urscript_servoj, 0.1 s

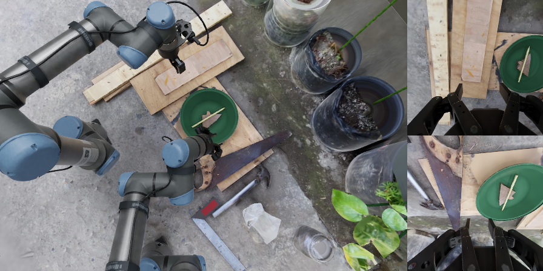R joints -31 -88 -125 -40 65 234, 461 -19 186, 50 0 -87, 0 100 0, 40. L joints -71 -86 -109 -75 90 9, 468 320 234, 0 1 -100, 15 -99 -1, 77. Camera 339 -129 1202, 9 15 -99, 86 -52 0
servoj([-0.5481, -1.5382, -2.1865, -0.7023, 1.1266, 4.0823]) # right
rq_move(140) # right
servoj([-1.2421, -1.5074, -1.9004, -1.3042, 1.5793, 0.1636]) # left
rq_move(31) # left

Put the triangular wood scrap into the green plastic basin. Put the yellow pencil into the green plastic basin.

servoj([-0.5536, -1.5205, -2.1942, -0.7103, 1.1288, 4.0766]) # right
